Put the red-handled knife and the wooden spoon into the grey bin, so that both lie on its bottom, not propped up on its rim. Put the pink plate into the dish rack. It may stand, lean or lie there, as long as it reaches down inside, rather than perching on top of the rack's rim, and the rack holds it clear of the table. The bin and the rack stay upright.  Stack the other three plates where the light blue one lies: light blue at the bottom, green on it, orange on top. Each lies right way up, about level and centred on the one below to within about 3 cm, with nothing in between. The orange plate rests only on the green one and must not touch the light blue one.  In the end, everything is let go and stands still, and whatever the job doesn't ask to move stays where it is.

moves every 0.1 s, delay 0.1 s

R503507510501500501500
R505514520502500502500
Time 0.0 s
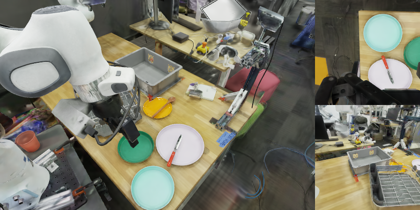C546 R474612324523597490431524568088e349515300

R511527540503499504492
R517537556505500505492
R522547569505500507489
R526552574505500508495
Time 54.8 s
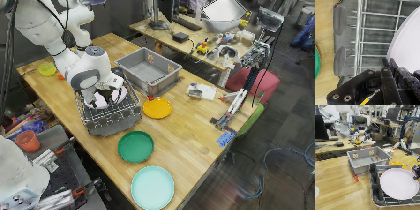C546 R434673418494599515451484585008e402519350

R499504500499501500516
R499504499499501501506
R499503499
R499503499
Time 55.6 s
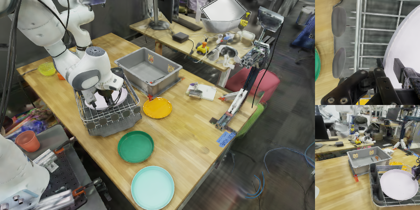C546 R434674419494599514452485586024e403519350

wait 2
R501488498
R501476497
R507456487500499500500
R512438478500497501500
R527449458501493502500
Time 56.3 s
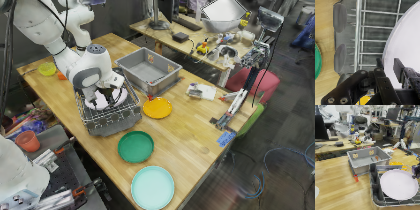C546 R437668418494599514452485586024e401517347

R537468441502489503500
R544495429503487504500
R546515425503486505500
R546525429504485505500
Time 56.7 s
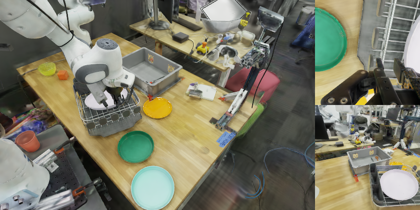C546 R452662401491599514444483581024e399514338

R546529434505485505500
R548531440505484506500
R551532443506485506500
R553534446507485506500
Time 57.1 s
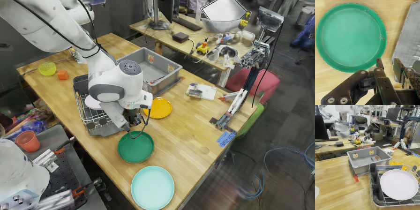C546 R468670379485598515435479573024e410517336

R554536446507485505500
R550539452507485505500
R546542458507486505500
R533539474505488504504
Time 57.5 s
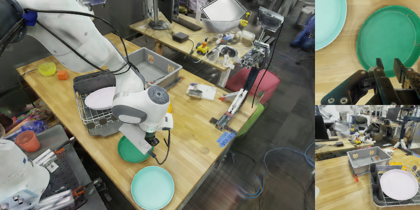C546 R483680362479596517428473564024e425525333

R521536487505491503500
R511524499504493502500
R504512505503495501500
R502503507503496501500
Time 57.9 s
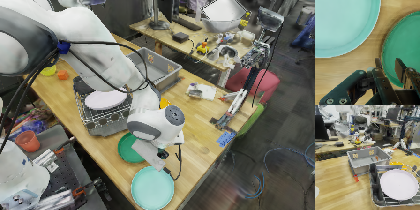C546 R488689357475595517425470559028e434533332

R501497507502497500500
R500496507502497500500
R499496506502497500500
R498497505502497500500
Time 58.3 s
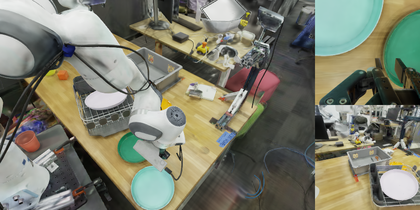C546 R489690358475595518424470558028e435534332

R498497503
R499497502
R499497501
R500498500
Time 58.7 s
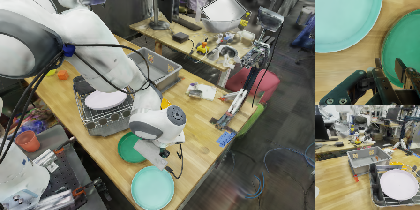C546 R489689359475595518423469556028e435534332

R500498500
R500498500
R500498500
R499498500
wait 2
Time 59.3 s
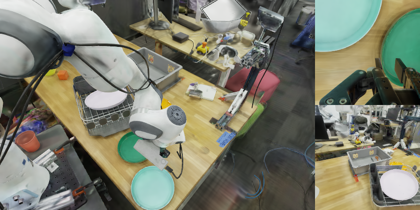C546 R489689359475595518423469556028e435534332

hold
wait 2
R496509501
R494517503
R494524505
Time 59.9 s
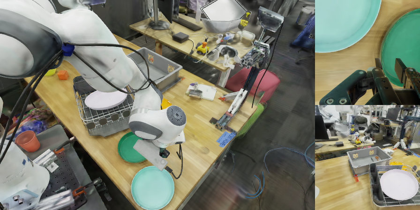C546 R488689359474595519424468556028e435534332

R496529505
R499531504
R501531503
R503527502
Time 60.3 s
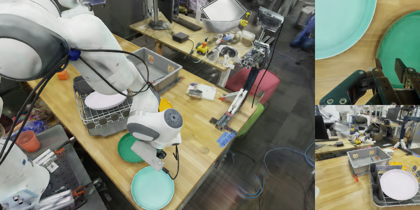C546 R485694360473594519424467556028e437536333

R505523502
R507519502
R508516502
R509514502
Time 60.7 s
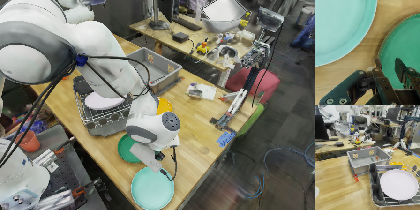C546 R483697361473594519424467556028e438538333

R509513502
R510512501
R510512501
R510512501
R509512501
R508511501
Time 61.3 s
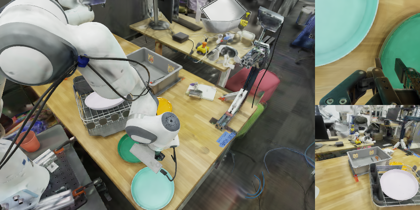C546 R484699361474595519424468556028e439539333

R505508501
R503505501
R502501500
hold
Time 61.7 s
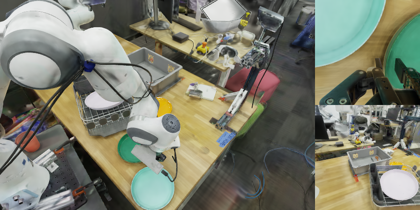C546 R486701361475595518423469556028e441541334

R500497500
R499497500
R498497500
R498497500
R498497500
R498497499
R498497499
R498497499
R498497499500500501472
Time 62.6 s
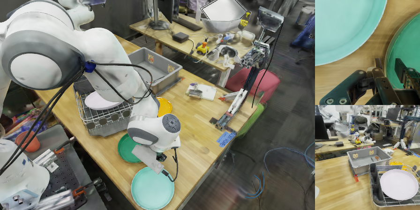C546 R486701361475595519423469556028e441541334

R498497499500500501472
R498497499500500501476
R497497499500500501487
R497498499500500501494
